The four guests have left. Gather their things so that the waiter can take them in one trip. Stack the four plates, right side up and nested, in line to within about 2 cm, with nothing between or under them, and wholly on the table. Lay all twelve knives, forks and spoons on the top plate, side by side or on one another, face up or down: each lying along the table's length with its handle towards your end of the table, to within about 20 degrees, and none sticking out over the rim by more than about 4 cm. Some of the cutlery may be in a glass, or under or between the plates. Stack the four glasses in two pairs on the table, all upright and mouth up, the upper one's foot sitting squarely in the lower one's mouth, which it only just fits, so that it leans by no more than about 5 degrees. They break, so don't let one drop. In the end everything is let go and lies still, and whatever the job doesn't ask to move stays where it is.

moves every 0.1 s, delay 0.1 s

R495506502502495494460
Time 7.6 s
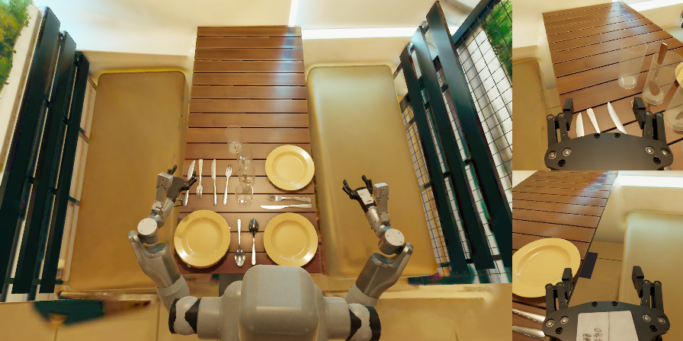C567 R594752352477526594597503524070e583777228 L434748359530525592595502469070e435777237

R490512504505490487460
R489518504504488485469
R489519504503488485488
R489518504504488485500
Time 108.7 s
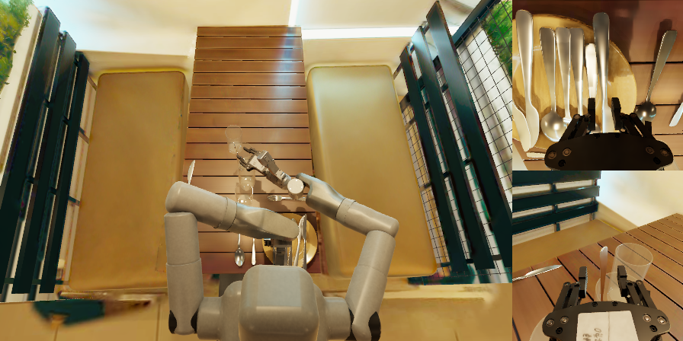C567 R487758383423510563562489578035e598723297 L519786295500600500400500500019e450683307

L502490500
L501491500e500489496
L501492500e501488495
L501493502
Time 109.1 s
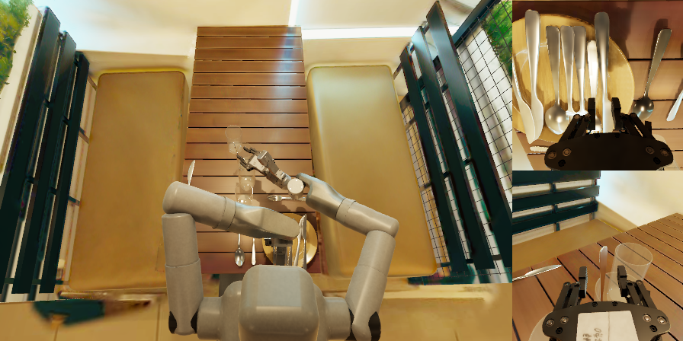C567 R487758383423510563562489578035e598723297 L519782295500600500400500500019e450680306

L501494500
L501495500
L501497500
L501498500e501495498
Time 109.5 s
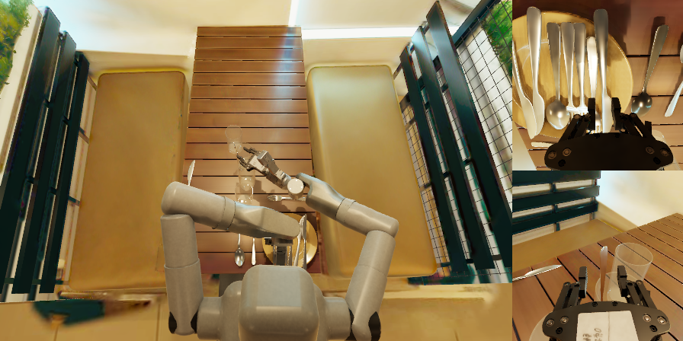C567 R487758383423510563562489578035e598723297 L519781295500600500400500500019e450678305

Le502496498
hold
hold
hold
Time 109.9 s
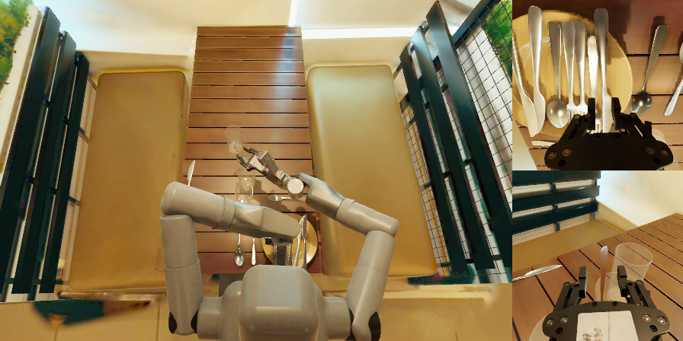C567 R487758383423510563562489578035e596723298 L519780295500600500400500500019e450677305

R492501508500502500500
R484502516500504500500
R479501516
R481501515500501501500
R487501512
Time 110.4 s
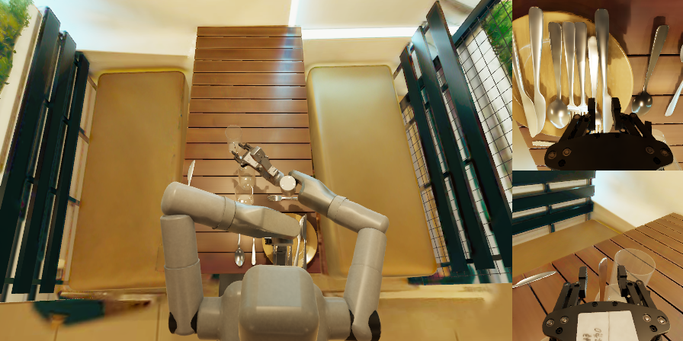C567 R480758389425510566565490575035e590725300 L519781295500600500400500500019e450677305

R490501508
R495500505500500500465
R498500501500500500465
R500500500500500500478
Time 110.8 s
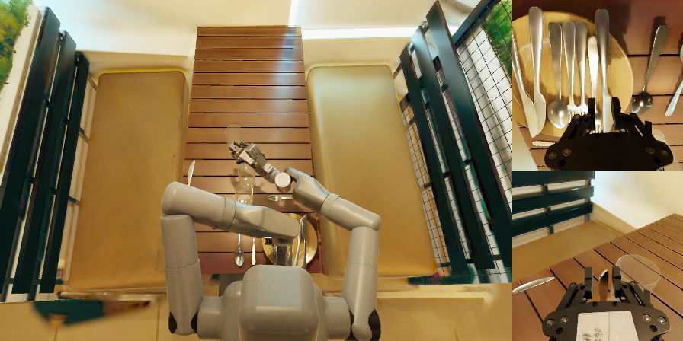C567 R477759391425510566565490575004e586726302 L519781295500600500400500500019e450677305

hold
hold
hold
hold
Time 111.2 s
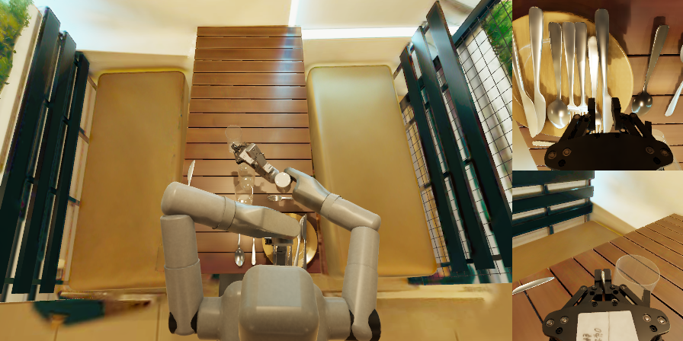C567 R477759391425510566565490575002e586725302 L519781295500600500400500500019e450677305

R500491500
R499483500
R498472501
R498468501
R499478501
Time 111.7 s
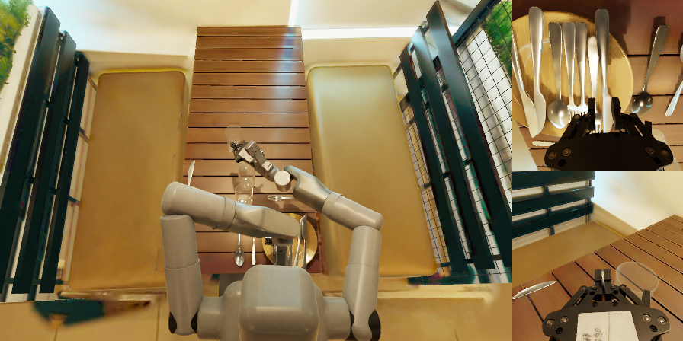C567 R476751391425511566565490575002e587723302 L519781295500600500400500500019e450677305

R500490501
hold
hold
R500484500 L489502507500500500516
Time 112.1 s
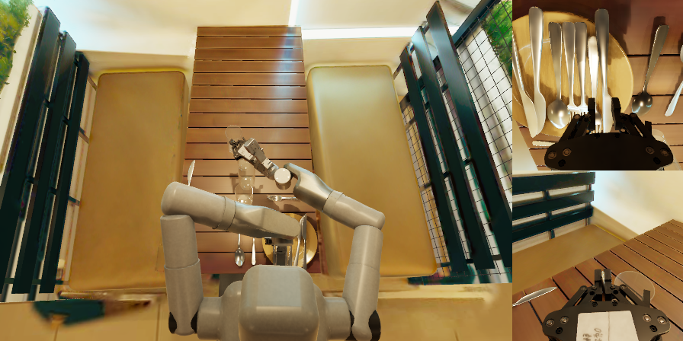C567 R476749391425510566565490575002e587720302 L519781295500600500400500500019e448677305

R499469500 L478503515500501500516
R499472501 L483502512500500500510
R499473501 L486501510
R499470500 L483501511e487491494
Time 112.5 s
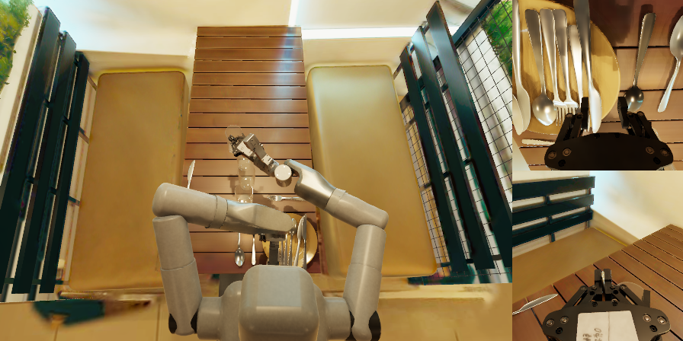C567 R476741391425511566565490575002e589716303 L513782299500600500400500502034e443676303

R498460501 L480502514e485490493
R498460500 L478501515
R498461500 L478502515
R498462500 L480502513500500500500
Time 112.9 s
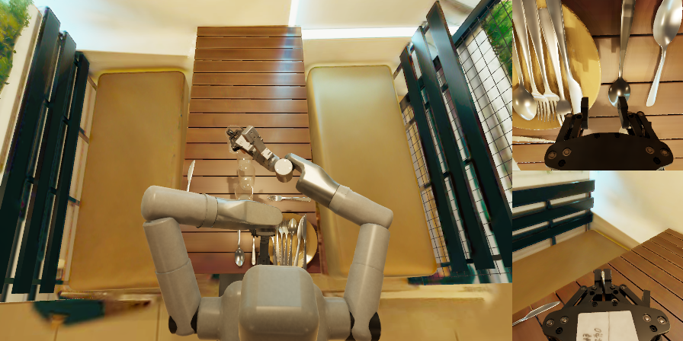C567 R475726391425511566565490575002e590711303 L504782305500600500400500502034e437675301

R502470494502498499499 L477502515
R506477488503496498499 L472503519500501500500
R512493481505494496499 L470503521
R514506475507492494499 L470503521
